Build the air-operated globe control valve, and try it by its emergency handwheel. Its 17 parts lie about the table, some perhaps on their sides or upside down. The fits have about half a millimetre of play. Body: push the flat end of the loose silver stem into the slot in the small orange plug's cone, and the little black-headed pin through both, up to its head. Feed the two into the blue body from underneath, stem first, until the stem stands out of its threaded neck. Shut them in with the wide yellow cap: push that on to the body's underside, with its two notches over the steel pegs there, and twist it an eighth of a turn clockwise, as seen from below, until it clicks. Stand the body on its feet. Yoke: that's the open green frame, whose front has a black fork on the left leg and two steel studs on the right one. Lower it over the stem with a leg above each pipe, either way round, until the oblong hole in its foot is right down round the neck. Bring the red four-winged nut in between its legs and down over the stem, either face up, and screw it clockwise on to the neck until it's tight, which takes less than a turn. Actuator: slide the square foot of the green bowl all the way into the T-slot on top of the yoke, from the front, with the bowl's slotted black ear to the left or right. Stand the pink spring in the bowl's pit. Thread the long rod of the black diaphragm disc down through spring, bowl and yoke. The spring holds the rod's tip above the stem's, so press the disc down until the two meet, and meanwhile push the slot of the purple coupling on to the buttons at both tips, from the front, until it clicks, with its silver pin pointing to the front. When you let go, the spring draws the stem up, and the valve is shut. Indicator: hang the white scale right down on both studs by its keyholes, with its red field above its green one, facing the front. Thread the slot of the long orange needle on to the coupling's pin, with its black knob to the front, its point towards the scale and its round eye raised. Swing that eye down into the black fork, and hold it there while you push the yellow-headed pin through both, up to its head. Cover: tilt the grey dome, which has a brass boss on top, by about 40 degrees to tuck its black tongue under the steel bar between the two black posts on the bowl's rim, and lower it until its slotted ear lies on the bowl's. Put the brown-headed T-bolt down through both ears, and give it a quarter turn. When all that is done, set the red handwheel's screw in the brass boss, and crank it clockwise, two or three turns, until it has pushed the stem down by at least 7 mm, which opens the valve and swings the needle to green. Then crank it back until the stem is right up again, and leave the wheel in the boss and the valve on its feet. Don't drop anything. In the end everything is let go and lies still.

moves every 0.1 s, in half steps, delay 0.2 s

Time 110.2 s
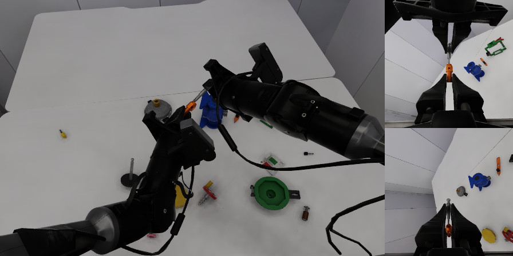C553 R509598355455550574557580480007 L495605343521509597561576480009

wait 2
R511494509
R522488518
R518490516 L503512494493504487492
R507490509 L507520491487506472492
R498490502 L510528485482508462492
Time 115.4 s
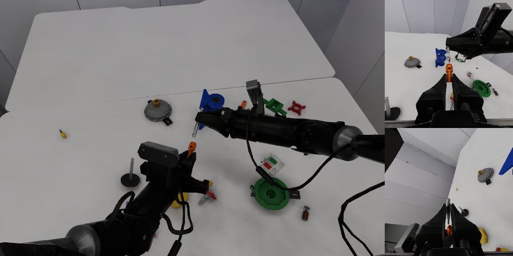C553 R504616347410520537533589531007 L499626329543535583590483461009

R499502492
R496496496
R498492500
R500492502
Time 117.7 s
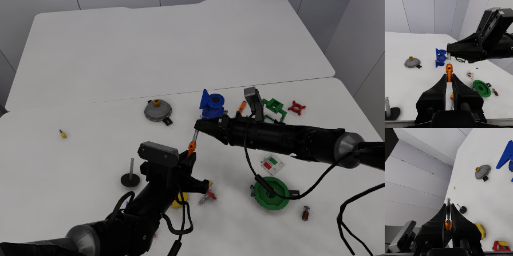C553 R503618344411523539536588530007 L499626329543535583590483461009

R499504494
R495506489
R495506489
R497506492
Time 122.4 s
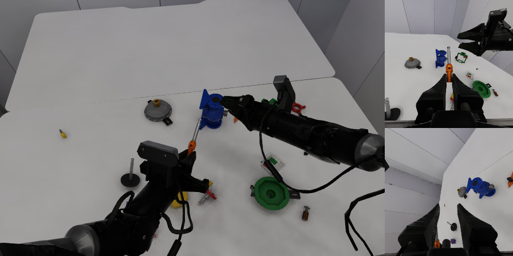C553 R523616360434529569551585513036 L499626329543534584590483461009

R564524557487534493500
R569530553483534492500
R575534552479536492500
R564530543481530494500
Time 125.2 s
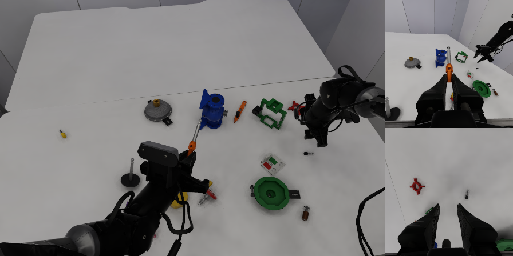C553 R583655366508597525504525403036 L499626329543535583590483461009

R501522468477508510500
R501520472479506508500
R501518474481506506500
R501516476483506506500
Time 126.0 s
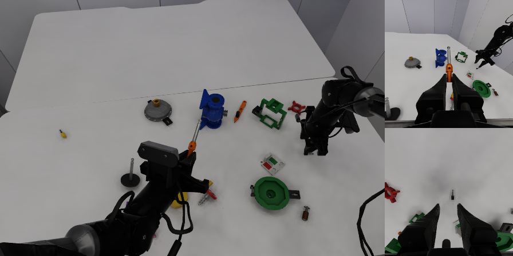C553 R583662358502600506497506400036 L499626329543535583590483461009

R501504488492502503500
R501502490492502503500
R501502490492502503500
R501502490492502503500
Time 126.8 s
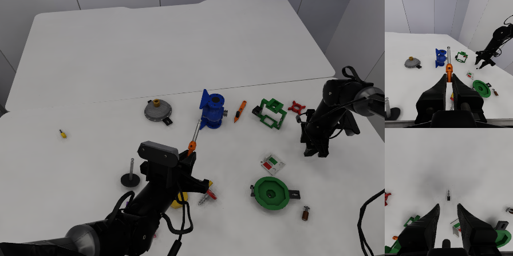C553 R583663356500600500496500400036 L499626329543535583590483461009

hold
hold
R500512500500500500487
R500522502500500500487
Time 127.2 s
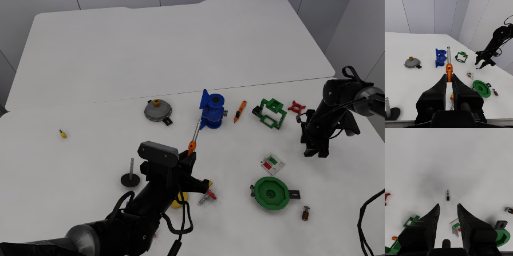C553 R583663356500600500495500400036 L499626329543535583590483461009

R498528502502500500493
R498526504
R498524504
R498522504
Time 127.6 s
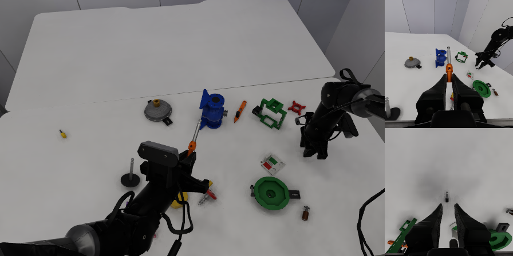C553 R583666356500600499495499400024 L499626329543535583590483461009

R498522502
R498524502
R498518500
R498512500
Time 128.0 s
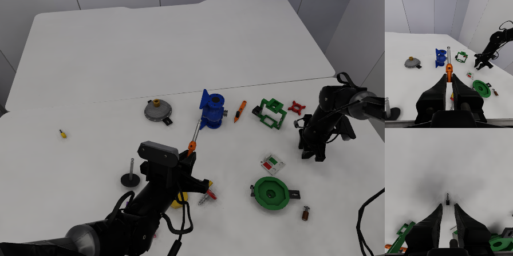C553 R583669356500600499495499400024 L499626329543535583590483461009

R498506500
R498506502
R498506502
R498504500
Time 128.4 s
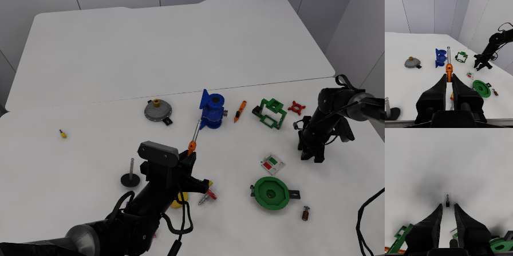C553 R583670356500600499495499400024 L499626329543535583590483461009

hold
hold
hold
R498500500500498502476
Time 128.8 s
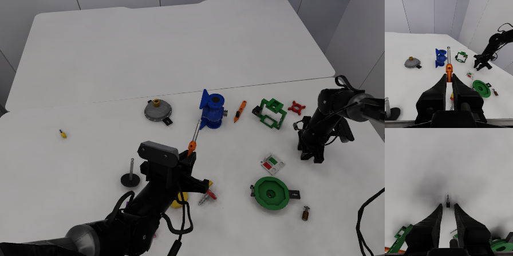C553 R583670356500600500495500400024 L499626329543535583590483461009

R498500500500498502476
R498502498498498500491
R500500498498500500494
R500500498498500500494
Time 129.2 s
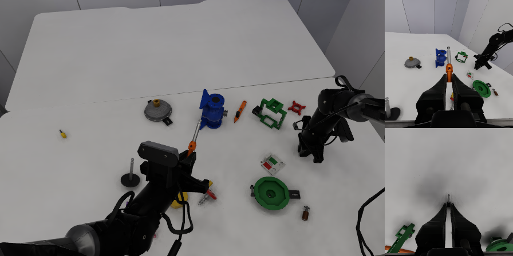C553 R582670357500600501496501400006 L499626329543535583590483461009

R500500498500500500494
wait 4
R500470498 L500488500504514498492
R500440498 L502476502509528495492
R500444500 L502480500507526495492
R471444505505498509495 L499490490502526498492
R445448506508496517495 L492500483498526504492
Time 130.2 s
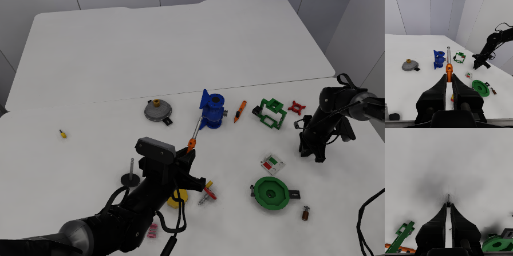C553 R582667355500600499496499400006 L499624330549532581587482454009

R425446506510494523495 L486504480495528506492
R437456504508494519495 L490504483496522504492
R438456502506494519495 L495502485498514502492
R432452497508492521495 L497500492
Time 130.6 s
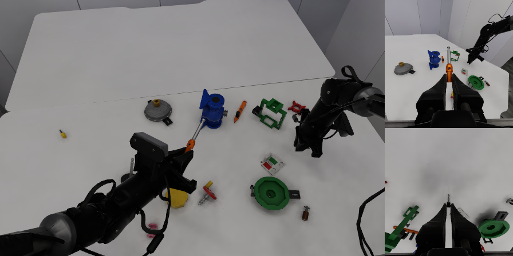C553 R573660356490599503497503400006 L497624329561534572579484441009

R422444496508490523495 L497496494
R438454498506492519495 L496496496
R440452496506492519494 L496494496
R434446495510492521495 L498496498
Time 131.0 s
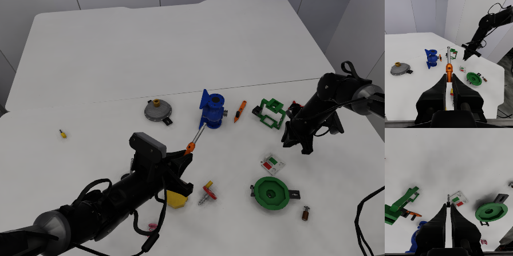C553 R563654355479598505500505400006 L497625328563535570577484439009

R424438494512490523494
R440450494508490517494
R443450492508490519494
R439444488510490521494
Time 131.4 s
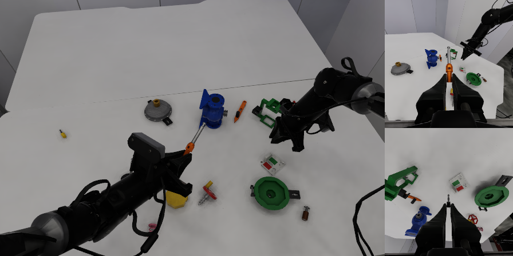C553 R553647354468594508503509400006 L497625328563534570577483439009

R427436484512488523494
R443448488508490519494
R443446486510490519494
R441440484510490521494
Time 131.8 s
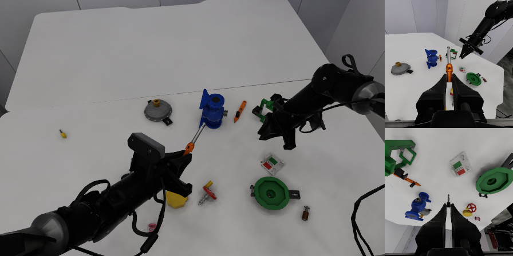C553 R544641352459591509506513401006 L497624328563534570577483439009

R432432479512488523494
R447444484510490519494
R448444480510488519494
R444438478510488521494
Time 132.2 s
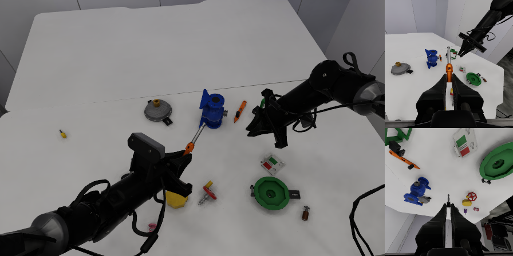C553 R534633349447584511509518402006 L497624328563534570577483439009

R436428473512486523494
R450440477508490519494
R452440475508490521494
R449438471510488523494
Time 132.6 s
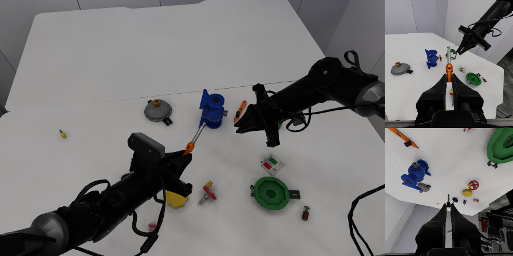C553 R527626347439579511512523403006 L497624328563534570577483439009

R439428464509486525494
R453440471508488519494
R451442467506488521494
R448438462505488525494
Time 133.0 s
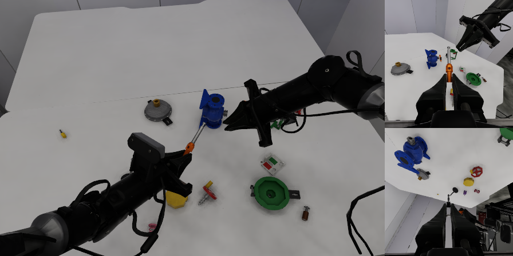C553 R519618343430571510514528405006 L497624328563534570577483439009

R440432456507486527494
R453442465506488521494
R448456460500488522494
R444468458494488523494
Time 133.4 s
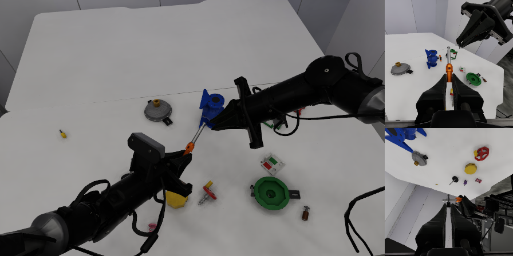C553 R511611337422562508516531406006 L497624328563534570577483439009

R442472456491488525494
R455478467492490519494
R462492478490492515494
R468502483489494513494
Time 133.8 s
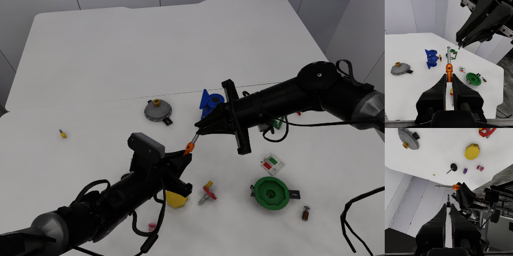C553 R503607331415553502517529406006 L497624328563534570577483439009

R469506485489494513494
R473506485491494511494
R477502488493494509494
R479500488495496508494
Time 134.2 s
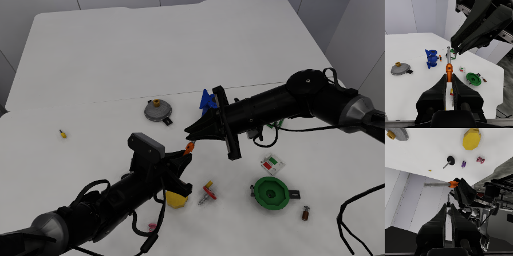C553 R498608329412548497517524404006 L497624328563534570577483439009

R481498488495496508494
R481498488495496508494
R483500492495496508494
R487496493495496506494
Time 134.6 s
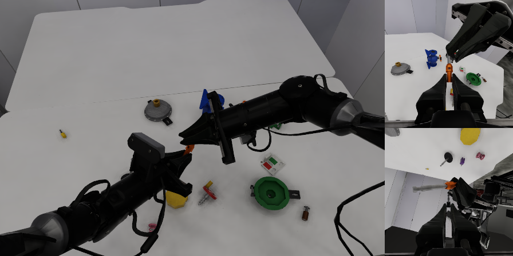C553 R495610328411545494517521404006 L497624328563534570577483439009

R491494493497496506494
R495490493
R495490493
R494490495
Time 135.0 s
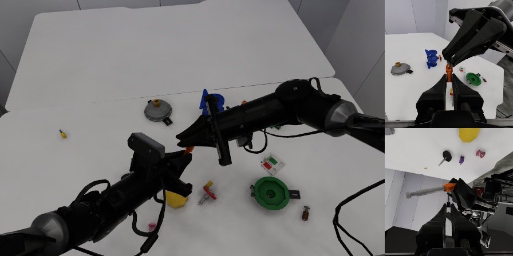C553 R494611327410543492517519403006 L497624328563534570577483439009

R496490496
R496492496
R496492498
R498494500
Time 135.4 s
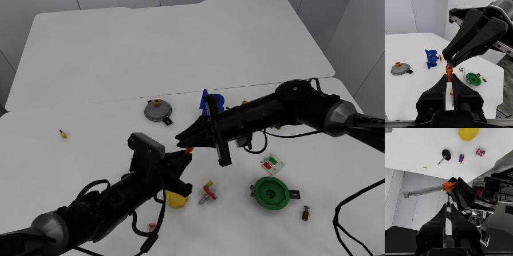C553 R493611327410542491518519403006 L497624328563534570577483439009

R498494502
R500496502
hold
hold
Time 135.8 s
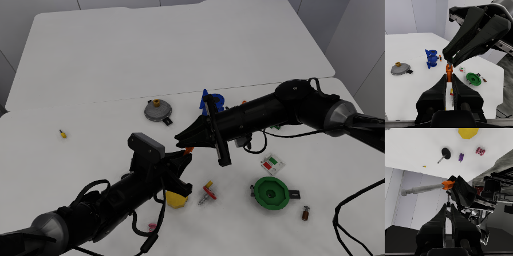C553 R493610326409541491518519404006 L497624328563534570577483439009

hold
R502502504500502500494
R505506507500504502494
R507510507
R509516507
R507516507
R507514507
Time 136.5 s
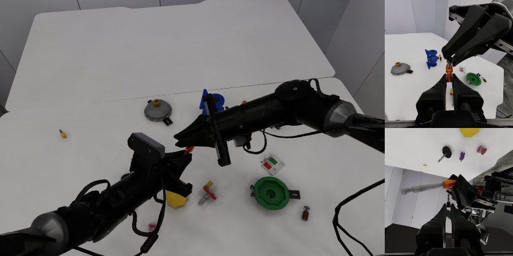C553 R493610326409540491518520404006 L497624328563534570577483439009

R507512507
R507510507
R507510507
R508510505
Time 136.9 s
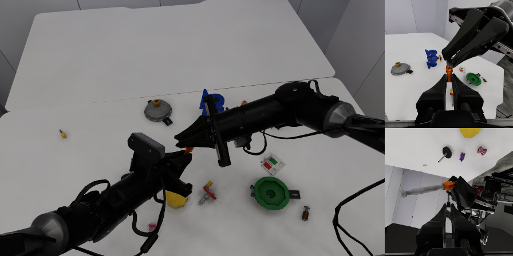C553 R493611327409540491518520404006 L497624328563534570577483439009

R506508505
R504506504
R502502504
hold
hold
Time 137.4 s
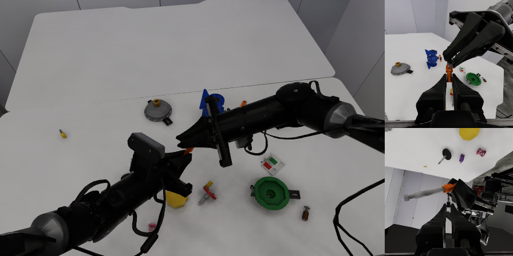C553 R494612327409540492517519403006 L497624328563534570577483439009

hold
R500504500
R500504500
R500506500
R500504502
R502504502
R502504502
R504504504
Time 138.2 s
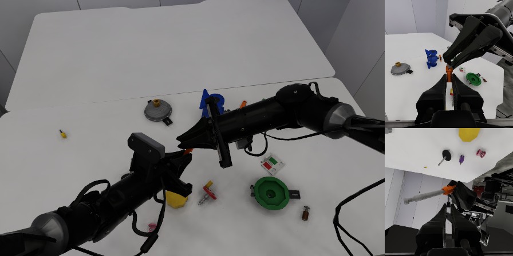C553 R494613327409541492517519403006 L497624328563534570577483439009

R502504504502500498494
R502504502
R502504500
R502504500
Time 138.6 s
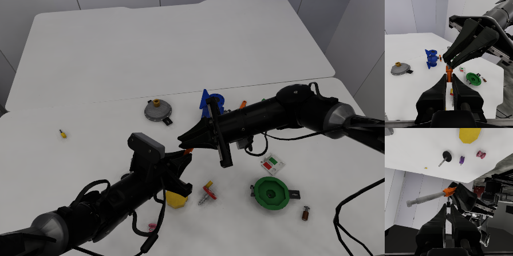C553 R494613328409541492517519403006 L497624328563534570577483439009

R502504500
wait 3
R502506502
R504510504
R506512505
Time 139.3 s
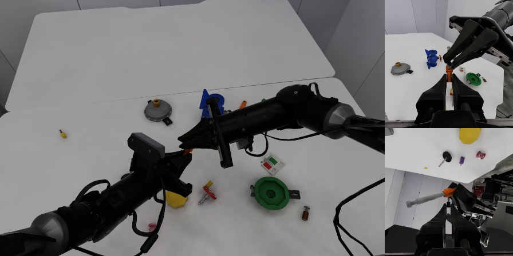C553 R495613328409541492517520403006 L497624328563534570577483439009

R506514505
R506512505
R504508502
R504506502
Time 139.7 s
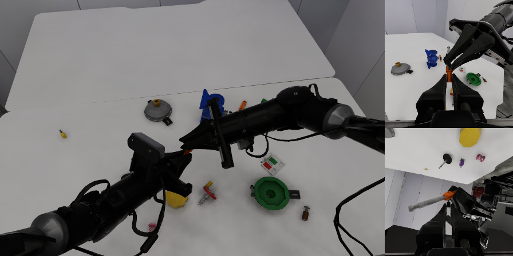C553 R495615328409541492518520404006 L497624328563534570577483439009

R502506502
R504506502
R504506502
R502504502
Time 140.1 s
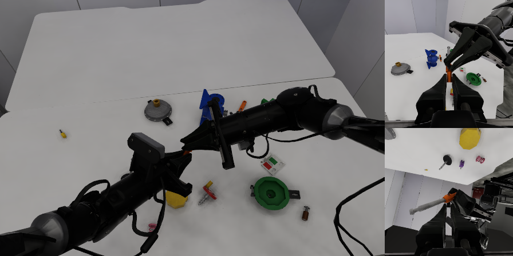C553 R496616329409542492518520404006 L497624328563534570577483439009

R504506502
R504508502
R504510504
R506510505
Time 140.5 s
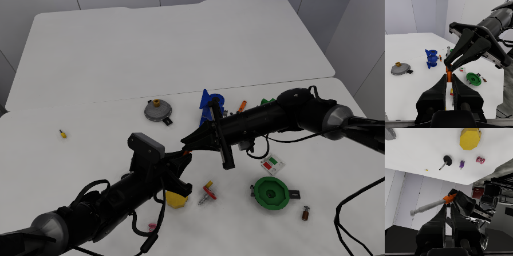C553 R496617329409541492517521404006 L497624328563534570577483439009

R506512505
R506512505
R506512505
R506512505
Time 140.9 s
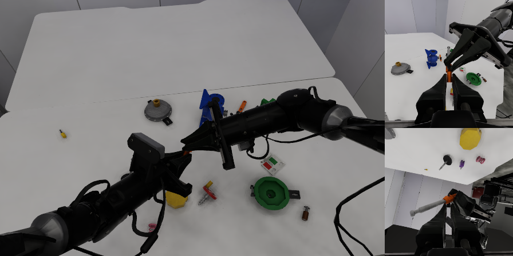C553 R496617329409541492518521404006 L497625328563534570577483439009

R506512505
R506512505
R506510505
R506508505
R506508505
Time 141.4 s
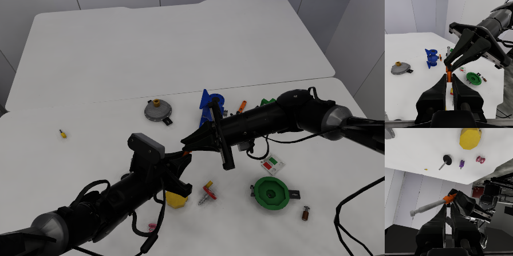C553 R496617329409540492518521404006 L497625327563535570577483439009

R504506504
R502504502500502500517
R500500500500500500517 L500496502
R498500500500500500512
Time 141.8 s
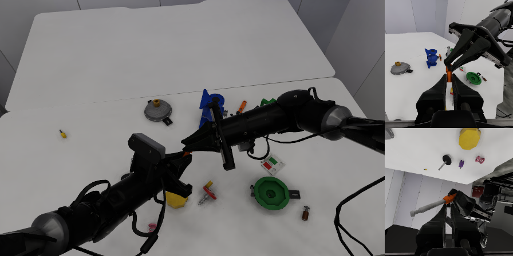C553 R496617329409540491518520404008 L497625327563535570577484439009

R496498496 L498496504
R485476486 L498496504
R476454477502496502500 L500496502
R478456478
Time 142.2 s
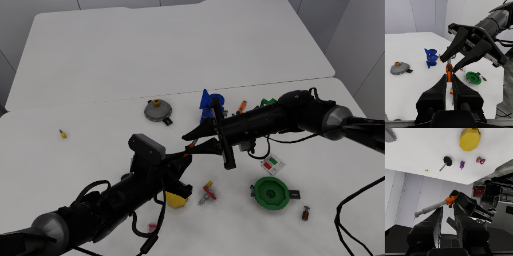C553 R497618330409540493517519403022 L497625327563535569577484438009

R480460482506494503500
R480462482506494505500
R482464482506494505500
R482464482505494507500
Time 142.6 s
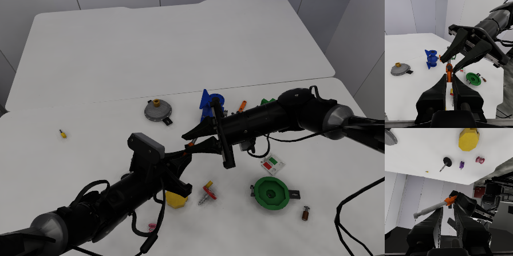C553 R497617330410542493515518403022 L497624327563534570577484438009

R482464480505494507500
R486470484506494505500 L500504500
R491478489 L500504500
R495488493 L498504500
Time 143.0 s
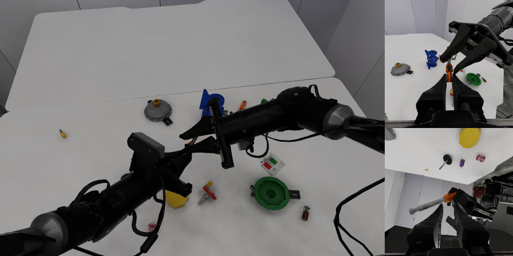C553 R495614328409541493517520404022 L497624328563534570577484438009

R498496496 L498504500
L500504500
L500504498
L500504498
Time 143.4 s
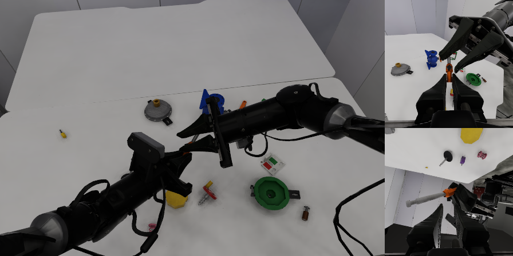C553 R494613328409541493517521404022 L497624328563534570577484438009

L498504500
L498504500
hold
hold
hold
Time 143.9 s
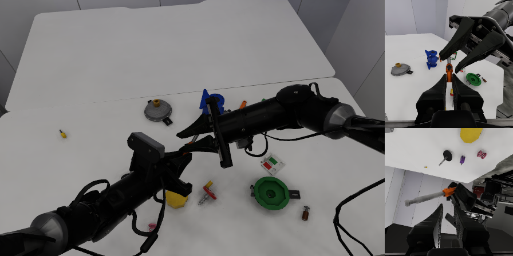C553 R494613327409540492518521404022 L497624328563534570577484438009

R503488510514496501540
R508476521530492503540
R509468527544490505540
R515466530550490503533
R517464532552490501520
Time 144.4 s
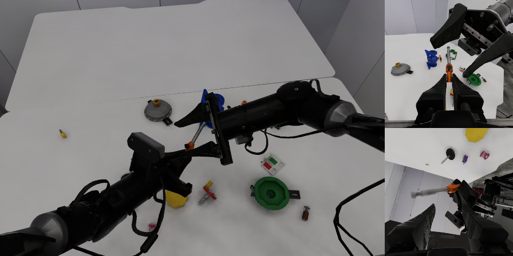C553 R494610329408539493521532408069 L497624328563534570577484439009

R519462532552490501507
R519464532552488501500
R519466532552488499500
R519468532552488499500
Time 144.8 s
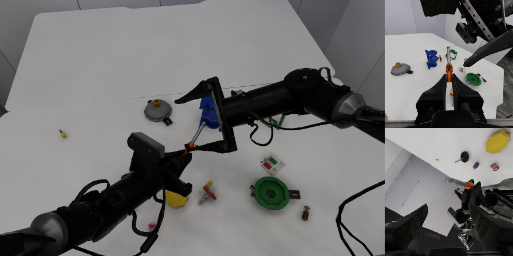C553 R496604334408539498525556421089 L497624328563534570577483439009

R519470534553490497500
R519474534553490497500
R518478536551490495500
R518484540551490493500
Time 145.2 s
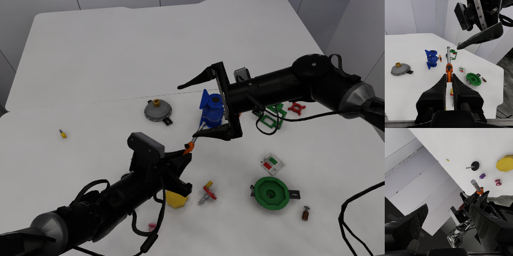C553 R498599338408539502530574439089 L497624328563534570577483439009

R518490542551490493500
R517500548551490491500
R517508550549490489500
R516516554550488487500
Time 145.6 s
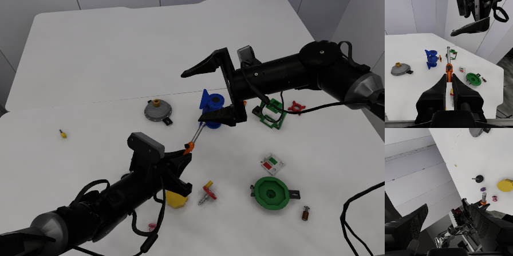C553 R501595345408539508535588468089 L497624328563534570577483439009

R518520558550488487500
R518526560550488485500
R518530560548488483500
R518536562548488483500
